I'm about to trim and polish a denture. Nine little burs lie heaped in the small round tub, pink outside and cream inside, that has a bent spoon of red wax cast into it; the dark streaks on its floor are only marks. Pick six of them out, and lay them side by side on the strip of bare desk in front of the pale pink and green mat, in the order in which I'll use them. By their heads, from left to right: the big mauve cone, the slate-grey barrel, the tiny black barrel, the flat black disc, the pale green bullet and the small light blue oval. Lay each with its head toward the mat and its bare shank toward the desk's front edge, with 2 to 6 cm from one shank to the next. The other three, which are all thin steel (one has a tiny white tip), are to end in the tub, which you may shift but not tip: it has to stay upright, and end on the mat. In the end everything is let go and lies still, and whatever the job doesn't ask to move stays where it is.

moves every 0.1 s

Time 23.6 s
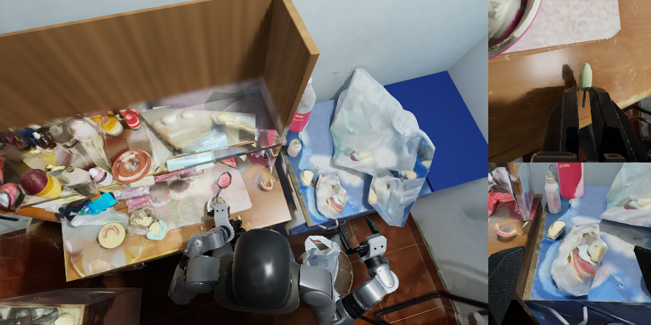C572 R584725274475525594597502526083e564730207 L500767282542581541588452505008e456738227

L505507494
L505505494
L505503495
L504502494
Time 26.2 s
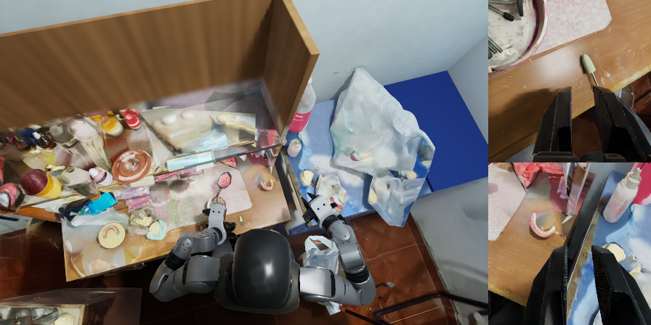C572 R549729295457551575581485557017e584723228 L495760279543581539590460482015e444730230

R474514503492492496500e508492530 L489492504507507502500e484484501
R470513505493491495500e507490536 L486493504508509503500e482480499
R461510509493488495500 L481493506510511505500
R474511504493492497500 L489492507509507502500
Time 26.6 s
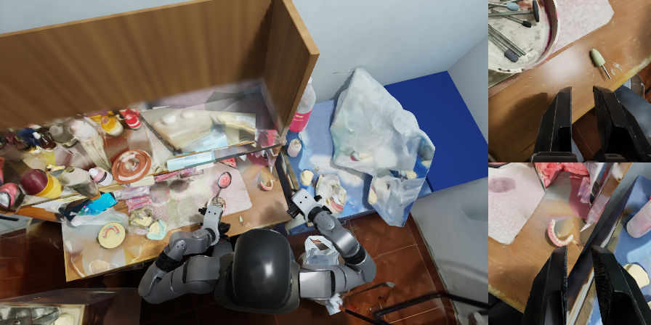C572 R538732298452557567572483567017e585721242 L490758278545580539588465469015e439724229

R475514500493492496500 L487493507508507503500
R470513501494491496500e494494531 L484493506508508505500
R461510503495487496500e489492540 L480493506509511507500
R474510500494491497500 L486494506508507505500
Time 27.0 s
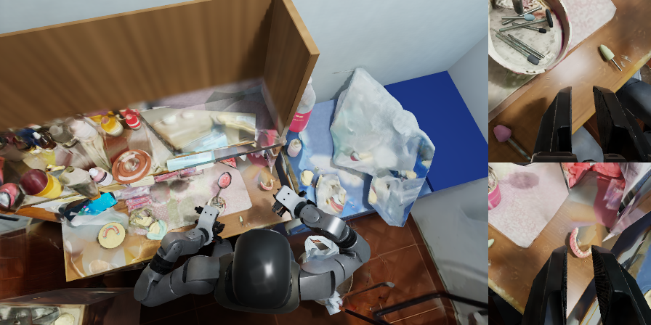C572 R527735298447563557563484576017e581720254 L486757278546580539586471457015e438721228

R473509498495491498500 L484494507508507505500e494489497
R469509497496490497500 L483493507508509506500e493486496
R461509498496487497500e482492530 L479492508509511508500
R475508498497492497500e493488520 L485492509508507505500
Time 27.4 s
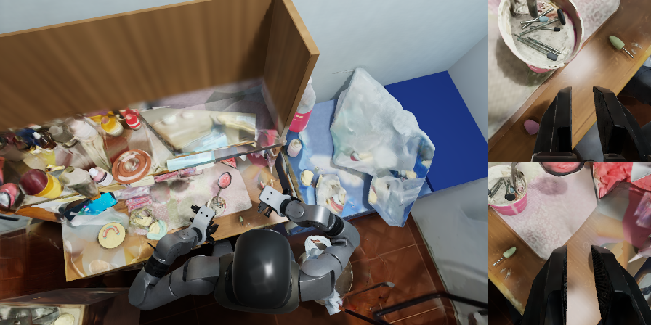C572 R516738297442566547553486584017e576720262 L482756278546580538582478447015e436717226

R475508497497492498500 L484493508508507505500
R468507494497489499500 L482492508508509506500
R461506495498487499500 L479491510510511508500
R476504500500493499500 L485491511509508506500
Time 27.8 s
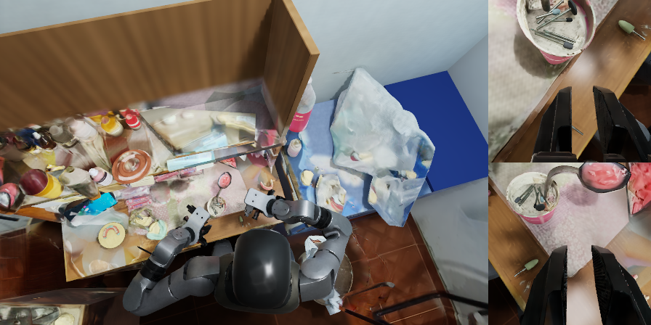C572 R504741293437570534539490591017e569718269 L476755277545581537576486437015e434711223

R477505500500493494500e482488519 L482490511511510506500e495476494
R473505499500492490500e473482526 L476489510512514508500e496471491
R472506495498492485500 L469487512514518511500
R480509495497496481500 L469484516516520511500
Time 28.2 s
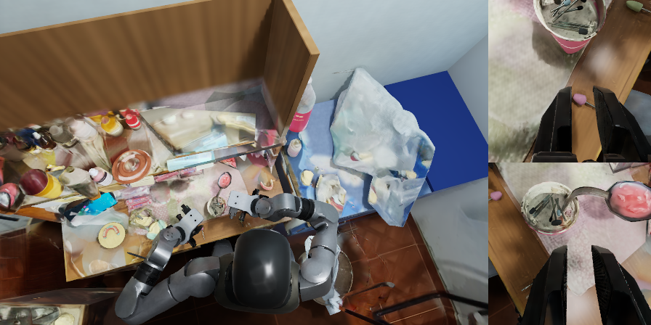C572 R494743292443577529529486595017e558713277 L468753277545582536565497424015e433702220

R487508498497498477500 L468485514515521512500
R488507498497498477500e459462518 L468486512514521512500
R489507498496498477500e459458513 L467486511514521512500
R489507499496499478500 L467486510513520512500
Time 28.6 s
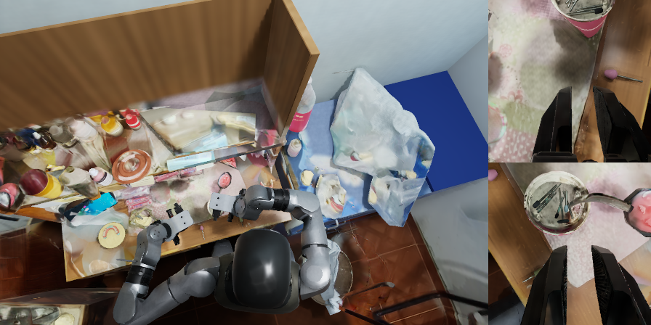C572 R489745290466591525519481596017e542702282 L458750278545582535544514411015e434699218

R487509497495498478500 L467487508513520512500
R489508501496498478500 L467487507512520512500
R494513507499499480500 L467487507512520512500
R499517512501501483500 L466487507511520512500
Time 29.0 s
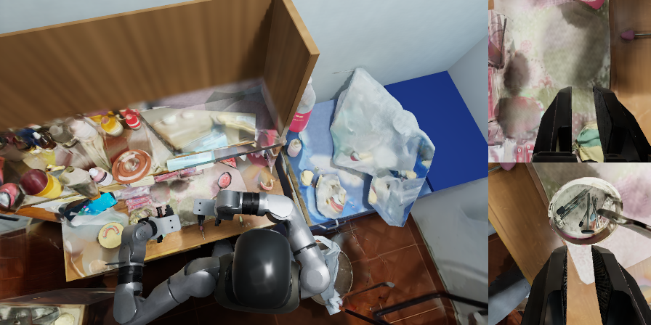C572 R484750287488598516509485598017e525695278 L448747279544583535519529406015e434700219

R503511514502502490500e480486490 L477490505508514508500
R502502514503502496500e492487495 L479490504508512507500
R501498509 L480490504508512507500
R500498503 L478489506508512508500
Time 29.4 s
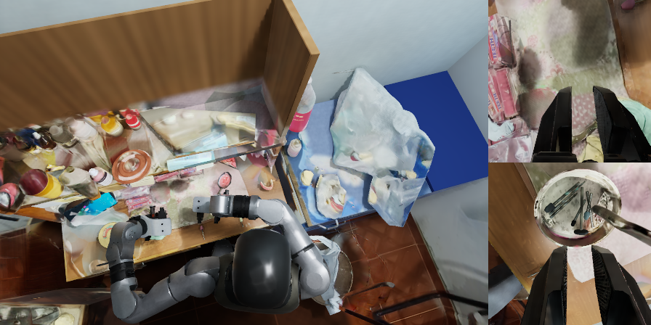C572 R484753289495598517509484598017e521692276 L442746279543584534501536407015e433701221

R499497504 L484491504505508506500
R499496504 L487492504505506505500
R499497504 L488492504505506504500
R499498502 L488492505505506504500
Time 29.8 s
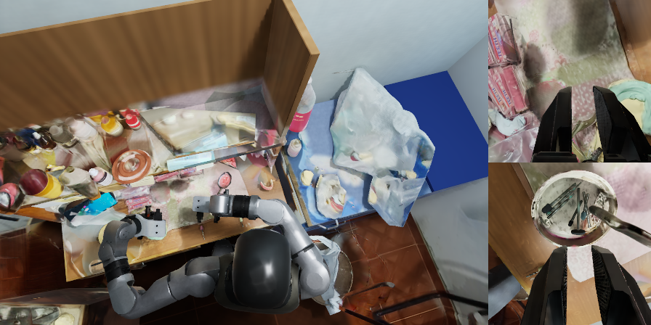C572 R484752290495598518509482598017e520691276 L438745279542585533492540409015e432701224

R499499502 L489493503504505504500
Re500494500 L491494503504505503500
Re500494500 L491494504504504503500
L491494504504504503500
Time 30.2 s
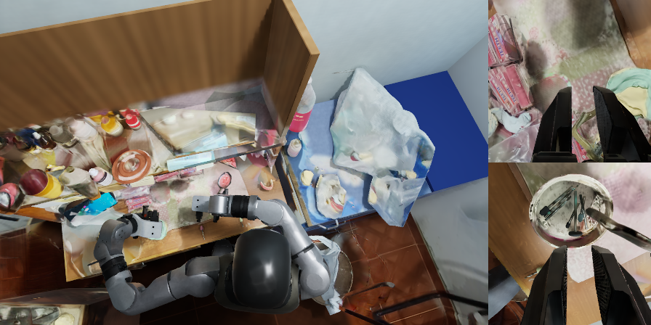C572 R484752290494598519509482598017e520690275 L436744279542585532486541410015e431701226

L491494503504504503500
L493494503504503503500
L495494503503502502500e499494503
L497494504e499494502
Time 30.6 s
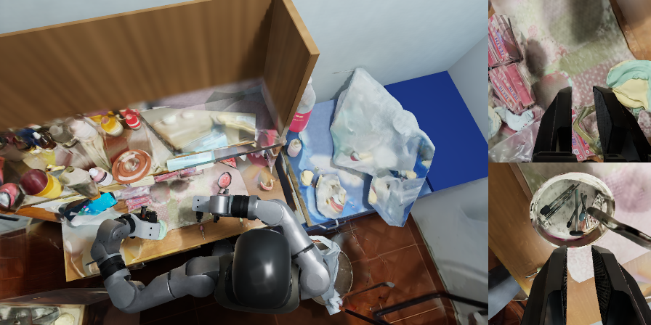C572 R484752290495598518509482598017e520690275 L434744279541585532482542411015e431701227

L498494505
L499493506504499500500
L499494505503500500500
L498494504
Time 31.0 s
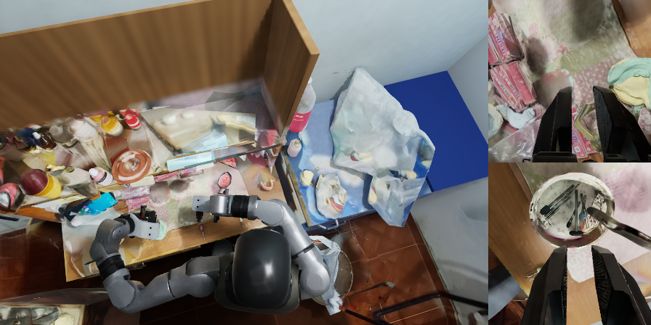C572 R484752290495598518509482598017e520690275 L433744279540586533481543411015e431700227

L499496503
L500498502
hold
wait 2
R501502500500500501500
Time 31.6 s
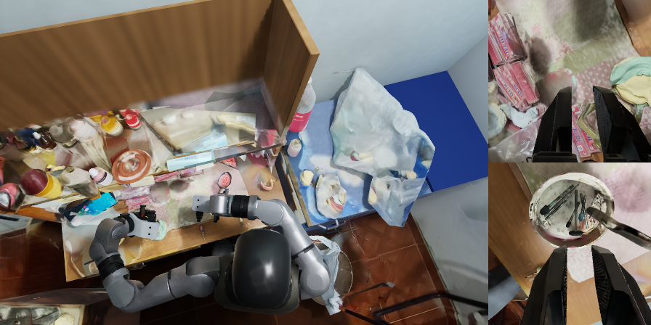C572 R484752290495598519510482598017e520690276 L433743280540585533481543412015e431700227

R501504501500500502500
R500506500499499503500
R499507499499498503500
R500507500
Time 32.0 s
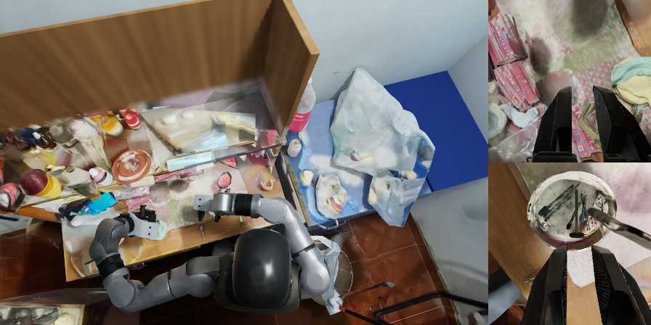C572 R484754290491598517510484598017e522691277 L433743280540585533481543412015e431700228

R500507502
R500507502501499501500
R499507502
R499507501
